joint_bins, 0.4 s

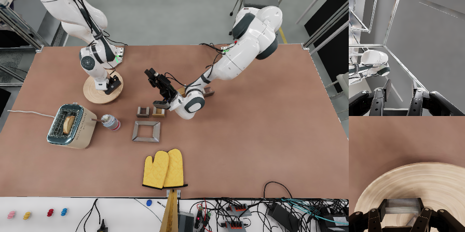R joints 18 -5 -1 -168 -2 152 -28, 262 -442 37, -18 -8 -98, 72 -68 -8, 62. L joints -21 55 -25 -86 -110 72 48, 410 -95 407, -34 -58 74, 38 64 67, 43. Camera 828 28 931, -35 -1 -94, 0 100 -1

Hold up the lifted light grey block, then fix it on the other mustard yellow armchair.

130 87 128 129 131 87 126 62 128 128 128 128 128 128 128 126
